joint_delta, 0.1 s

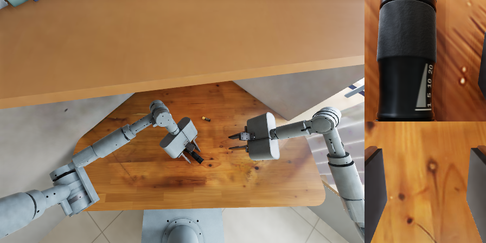R joints 142 -61 -106 -105 61 96 -55, 456 -213 98, 4 50 -86, 100 -9 -1, 41. L joints -141 -97 148 -83 -43 87 71, 421 -45 21, -38 -43 -82, -75 66 1, 62. Base. Head 0 69. Camera 302 1 752, 36 0 -93, 0 -100 0

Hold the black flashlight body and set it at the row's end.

R500500500500500500500499 L500500500500500500500492 B500500500 E500499
